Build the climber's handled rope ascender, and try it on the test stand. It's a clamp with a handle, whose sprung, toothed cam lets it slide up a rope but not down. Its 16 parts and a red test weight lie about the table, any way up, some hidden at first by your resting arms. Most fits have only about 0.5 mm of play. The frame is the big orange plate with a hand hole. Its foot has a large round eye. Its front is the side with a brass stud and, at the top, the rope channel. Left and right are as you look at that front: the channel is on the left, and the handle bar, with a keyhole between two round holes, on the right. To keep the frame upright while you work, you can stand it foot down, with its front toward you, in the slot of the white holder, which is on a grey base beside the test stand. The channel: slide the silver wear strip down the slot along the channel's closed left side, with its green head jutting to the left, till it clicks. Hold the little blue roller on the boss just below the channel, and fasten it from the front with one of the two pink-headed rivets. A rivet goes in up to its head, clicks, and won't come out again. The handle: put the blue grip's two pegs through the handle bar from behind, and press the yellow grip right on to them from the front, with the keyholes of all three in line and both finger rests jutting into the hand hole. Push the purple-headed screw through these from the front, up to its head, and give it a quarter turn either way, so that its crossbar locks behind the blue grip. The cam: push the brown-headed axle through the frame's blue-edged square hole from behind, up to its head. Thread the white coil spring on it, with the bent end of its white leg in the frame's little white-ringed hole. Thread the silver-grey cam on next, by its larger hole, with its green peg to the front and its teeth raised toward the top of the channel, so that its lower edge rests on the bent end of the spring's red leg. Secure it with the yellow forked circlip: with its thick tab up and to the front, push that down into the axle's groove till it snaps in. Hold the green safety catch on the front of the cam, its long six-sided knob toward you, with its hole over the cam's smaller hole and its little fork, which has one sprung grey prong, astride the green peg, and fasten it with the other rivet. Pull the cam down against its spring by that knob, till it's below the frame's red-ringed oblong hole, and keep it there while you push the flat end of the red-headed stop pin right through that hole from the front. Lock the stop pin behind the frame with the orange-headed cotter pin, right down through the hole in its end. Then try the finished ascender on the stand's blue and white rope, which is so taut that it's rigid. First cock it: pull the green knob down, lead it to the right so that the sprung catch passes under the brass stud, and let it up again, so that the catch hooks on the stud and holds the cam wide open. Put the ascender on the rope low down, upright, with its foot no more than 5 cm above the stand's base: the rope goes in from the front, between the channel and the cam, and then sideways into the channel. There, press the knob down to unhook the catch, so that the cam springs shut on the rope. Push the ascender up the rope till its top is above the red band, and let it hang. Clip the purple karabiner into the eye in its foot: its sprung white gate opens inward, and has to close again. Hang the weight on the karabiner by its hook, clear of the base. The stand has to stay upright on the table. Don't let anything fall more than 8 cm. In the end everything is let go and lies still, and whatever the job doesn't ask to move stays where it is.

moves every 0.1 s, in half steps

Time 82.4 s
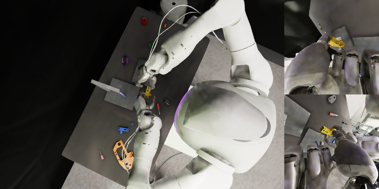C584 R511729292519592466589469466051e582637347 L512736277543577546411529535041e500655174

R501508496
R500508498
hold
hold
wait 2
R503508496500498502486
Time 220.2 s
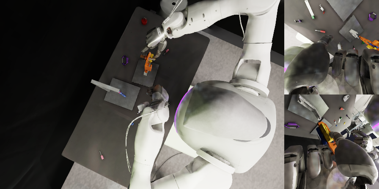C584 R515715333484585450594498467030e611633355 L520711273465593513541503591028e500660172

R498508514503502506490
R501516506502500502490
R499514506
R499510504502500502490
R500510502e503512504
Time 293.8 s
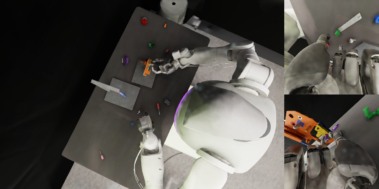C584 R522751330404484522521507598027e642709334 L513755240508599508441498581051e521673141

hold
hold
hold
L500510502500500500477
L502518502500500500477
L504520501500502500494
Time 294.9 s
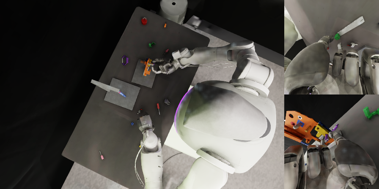C584 R522751330404484522521507598027e642709334 L514762240508599508442498581026e519675143

L502512500
L500510502
L500510502
L502508500
L502508500
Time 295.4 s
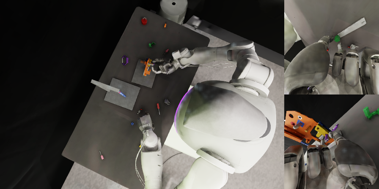C584 R522751330404484522521507598027e642709334 L514764240508599508442498581026e519677144

L500508500
L500504500
L502504500
L502508500
L500508500
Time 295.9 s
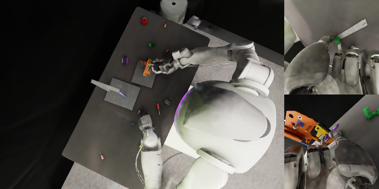C584 R522751330404484522521507598027e642709334 L514766240508599508442498581026e519678145

L500506500
L502506500
L502508500
L500508502
L500506502
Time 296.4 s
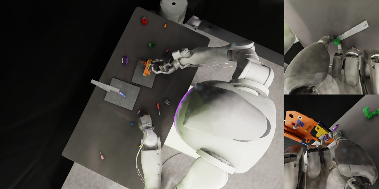C584 R522751330404484522521507598027e642709334 L514768241508599508442498581026e518679146

hold
hold
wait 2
L500500500500500498500
L500502500
hold
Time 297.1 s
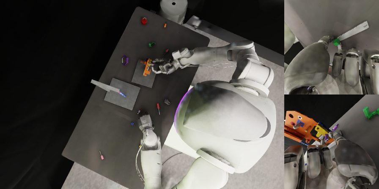C584 R522751330404484522521507598027e642709334 L514768241509599508442499581026e518679146

L502502500
L502502500
L500504500
hold
L500500500
hold
L500498498
hold
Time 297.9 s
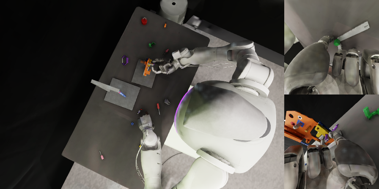C584 R522751330404484522521507598027e642709334 L514769241509599508442499581026e518679146

hold
hold
hold
L500498500500500500473
L500498500500500500473
L500500500500500500491
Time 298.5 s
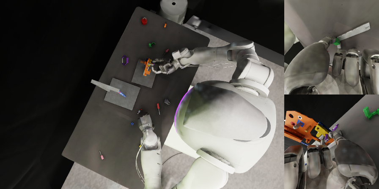C584 R522751330404484522521507598027e642709334 L514768240509599508442499581011e518678146

L500500500500500500491
L500500500500500500491
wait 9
L500478500
L500454500
L498448500
L498448500
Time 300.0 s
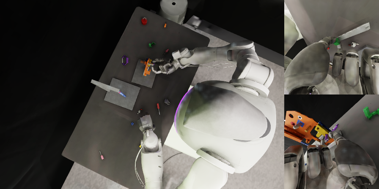C584 R522751330404484522521507598027e642709334 L514759240509599508442499581011e520675143

L498470500
L498494500
hold
hold
L502494512504500499491e497504504
L510480550517500494491e490514513
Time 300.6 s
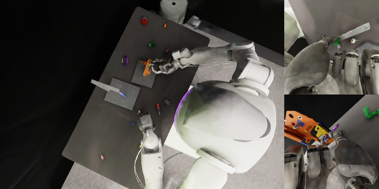C584 R522751330404484522521507598027e642709334 L515756243510599511442497581011e520675143

L520458595534498486491e480528528
L529430631547494480491e474540541
L536402656558492473491e475552553
L537374664567488466491e477562564
L531350659570484459491e483566570
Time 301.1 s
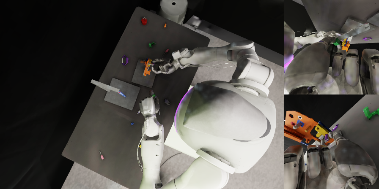C584 R522751330404484522521507598027e642709334 L522730281529574560431473567011e514687156

L521334644573480451491e492570578
L504326620572476447491e502572579
L484334591566474444491e510568576
L469350565558474441491e517562573
L461376539550476444491e522554565
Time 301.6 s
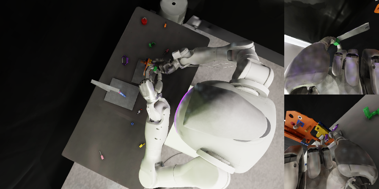C584 R522751330404484522521507598027e642709334 L519690305532513594408481534011e515704175

L457408521541478451491e523542553
L462440509527484461491e519530539
L477468505515492478491e511516524
L492490503505496493491e505506509
hold
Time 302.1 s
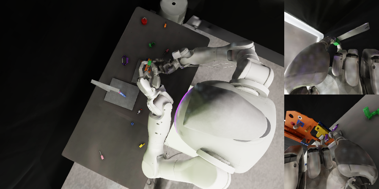C584 R522751330404484522521507598027e642709334 L512676308519484597402503520011e519711183

hold
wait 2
L500512498
L500524498
L500530500
L500528500e533528498
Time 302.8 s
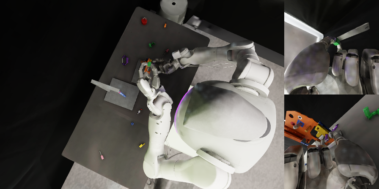C584 R522751330404484522521507598027e642709334 L511681308519484597402503520011e521712183

L500528500e536530499
L500528500
L500524500
L502524500
L502524500e524516499
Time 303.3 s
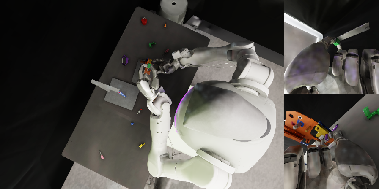C584 R522751330404484522521507598027e642709334 L511688308519484597402503520011e527717182

L500520500e526518501
L500518500
L500516500
L502514500
L502514500
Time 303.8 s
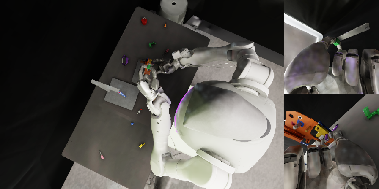C584 R522751330404484522521507598027e642709334 L511692308519484597402503520011e531719182

L500512500
L500506500e516510502
L502506500e518512502
L502510500
L500508500
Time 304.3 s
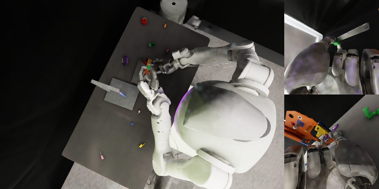C584 R522751330404484522521507598027e642709334 L511694308519484597402503520011e533721182

L500508500
L500508500
L500508502
L500508502
L502506500
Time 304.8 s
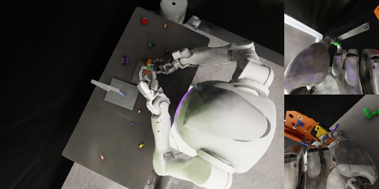C584 R522751330404484522521507598027e642709334 L511696308519484597402503520011e534721182

L502506500
L500508500e512508502
L500508500e514508502
L502508500
L502508500
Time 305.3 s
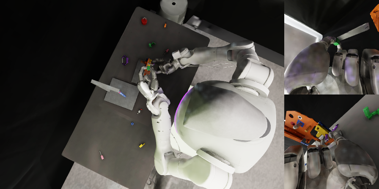C584 R522751330404484522521507598027e642709334 L511698308519484597402503520011e536722182

L500504500
hold
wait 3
R515488496
R531474494
R535472495
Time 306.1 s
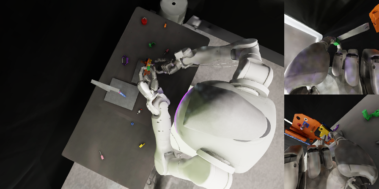C584 R525748329404483522521508598027e646706335 L511699308519484597402503520011e536723182

R535472495
R521486497
R506498501e501488510
Re497494508
hold
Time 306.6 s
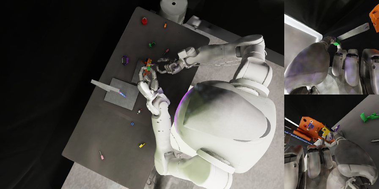C584 R529744329404484522521507598027e649701337 L511699308519484597402503520011e536723182

hold
hold
R499472476507494493533
R498442451512490487533
R497434445512490485515
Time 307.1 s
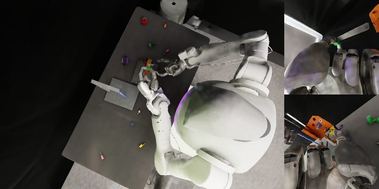C584 R529736322402488516516501599058e651695341 L511699308519484597402503520011e536723182

R497434445512490485500
R499434447514490486500
R499434445514490486500
R500464470507494491500e491464521
R501492494e492484511
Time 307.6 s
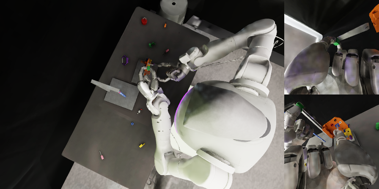C584 R528723310400498509509490599059e650684347 L511699308519484597402503520011e536723182

hold
hold
hold
L500504500
L502506500496502499491
L502506500494502499491
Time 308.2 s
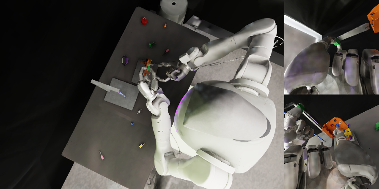C584 R528722311400498509509490599059e650683347 L511699308520486597402503521011e536722182

L500506500496502499491
hold
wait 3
L500502500
L500504500
L500504500
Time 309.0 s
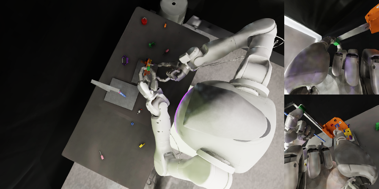C584 R528722311400498509509490599059e650683347 L511700308521487597402504521011e535722181

L500506500
L502506500
L502506500498500500491
L500506500
L500504500
